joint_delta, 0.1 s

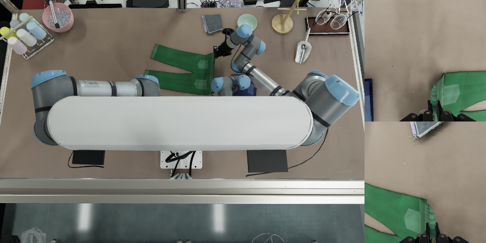R joints 51 -58 72 -48 136 67, 590 -234 75, -2 38 -93, -6 -92 -38, 12. L joints -14 -185 -29 -83 -83 -254, 371 -222 76, 23 36 -91, 6 92 38, 11. Camera -143 -22 1530, 20 1 -98, 0 -100 -1

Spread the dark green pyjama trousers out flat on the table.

R500500501499500500488 L500501499501500500489
